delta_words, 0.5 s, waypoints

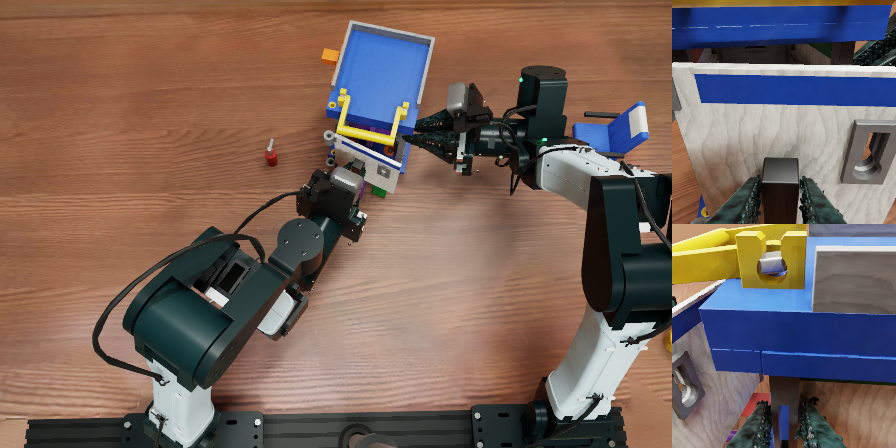R 116 757 404, -97 17 16, 16 0 99, 12. L 29 777 350, 46 10 88, 89 2 -46, 16. Camera 899, 0 95 33, 100 0 0

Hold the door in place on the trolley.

R right 0 tipaway 0 close 11 L up 6 away 2 tipaway 1 tipright 1 close 16
